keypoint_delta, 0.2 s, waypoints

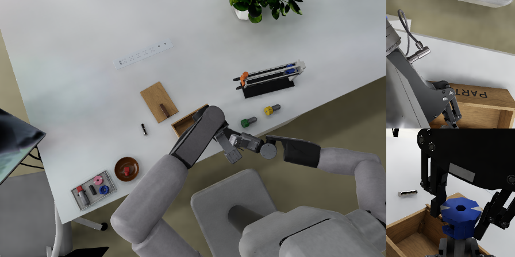R 61 984 231, -89 19 42, 35 -31 88, 25. L 51 936 217, -1 98 18, -79 10 -60, 39. Camera 1120, 0 98 22, 100 0 0

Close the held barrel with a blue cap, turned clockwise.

R498498499504492509495500487 L501503497506497520488502492
